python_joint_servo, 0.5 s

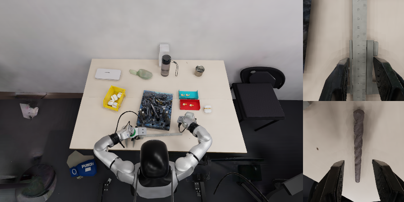R joints -84 -65 85 7 6 64 76, 268 -278 40, -15 -26 -95, 88 -48 -1, 34. L joints -75 65 -74 -19 -37 45 -43, 242 90 15, 0 -36 -93, -100 1 0, 29. Camera -29 12 1076, 45 -2 -89, -6 -100 -1
right.servo_j([-1.469, -1.132, 1.492, 0.127, 0.104, 1.119, 1.330])
right.gripper.move(0.034)
left.servo_j([-1.304, 1.141, -1.287, -0.339, -0.638, 0.785, -0.743])
left.gripper.move(0.029)

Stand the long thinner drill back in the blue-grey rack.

right.servo_j([-1.360, -1.083, 1.445, 0.210, 0.122, 1.071, 1.235])
left.gripper.move(0.000)
